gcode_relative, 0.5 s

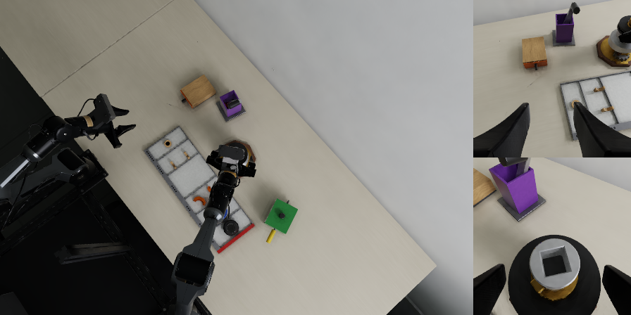R 443 8 106, 57 40 -72, 57 -82 0, 99. L 229 284 227, 73 -14 -67, -20 -98 -1, 45. Camera 278 -204 1387, 12 16 -98, 79 -61 0

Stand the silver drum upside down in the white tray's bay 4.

T1 G91 G1 X0.0 Y0.0 Z0.0 A-0.2 B0.0 C0.0 S98.8
T2 G91 G1 X0.0 Y0.0 Z0.0 A0.0 B0.0 C0.0 S45.6
